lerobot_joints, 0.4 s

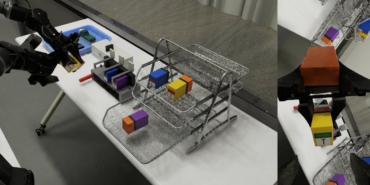R joints 62 72 -53 -56 40 19, 268 -58 232, 77 27 -58, 64 -38 67, 79. L joints -23 100 -68 -66 45 -27, 339 -2 195, 22 -78 -59, 60 -36 71, 36. Camera 4 -789 704, 49 63 -61, 79 -61 1
{"right_j1.pos": 61.6, "right_j2.pos": 72.5, "right_j3.pos": -53.0, "right_j4.pos": -55.8, "right_j5.pos": 40.2, "right_j6.pos": 18.9, "right_grip.pos": 79, "left_j1.pos": -22.8, "left_j2.pos": 99.7, "left_j3.pos": -68.0, "left_j4.pos": -66.2, "left_j5.pos": 44.8, "left_j6.pos": -26.7, "left_grip.pos": 36}

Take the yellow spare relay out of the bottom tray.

{"right_j1.pos": 61.8, "right_j2.pos": 73.3, "right_j3.pos": -52.7, "right_j4.pos": -62.0, "right_j5.pos": 36.5, "right_j6.pos": 19.9, "right_grip.pos": 80, "left_j1.pos": -23.2, "left_j2.pos": 99.3, "left_j3.pos": -68.1, "left_j4.pos": -66.0, "left_j5.pos": 43.6, "left_j6.pos": -27.1, "left_grip.pos": 20}
